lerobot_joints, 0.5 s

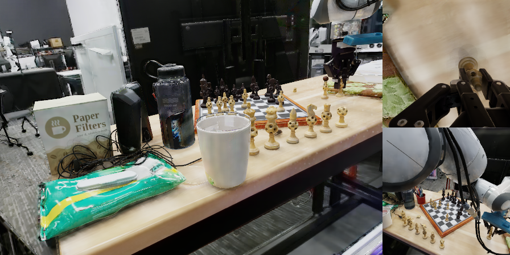R joints -18 12 -21 -119 7 129 -23, 447 -351 61, -2 2 -100, 35 94 2, 21. Camera -72 584 266, 83 -46 -33, -51 -85 -9
{"j1.pos": -17.7, "j2.pos": 11.8, "j3.pos": -21.3, "j4.pos": -119.1, "j5.pos": 7.5, "j6.pos": 128.9, "j7.pos": -23.4, "grip.pos": 24}

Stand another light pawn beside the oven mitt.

{"j1.pos": -17.9, "j2.pos": 13.6, "j3.pos": -21.3, "j4.pos": -119.6, "j5.pos": 8.4, "j6.pos": 132.5, "j7.pos": -24.2, "grip.pos": 0}
